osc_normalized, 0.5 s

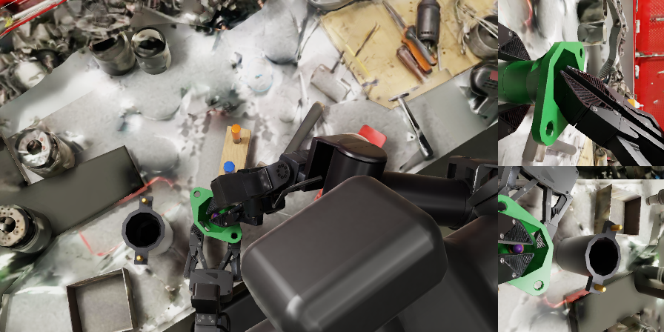R 259 50 118, 13 60 -79, 98 -21 0, 11. L 260 51 51, 81 -53 -26, -54 -84 0, 50. Camera 99 71 1203, 19 -11 -98, -49 -87 0

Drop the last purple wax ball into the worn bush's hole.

[-0.003, -0.001, 0.004, -0.004, -0.003, 0.002, 0.57, 0.000, 0.000, 0.000, 0.000, 0.000, 0.000, 0.86]
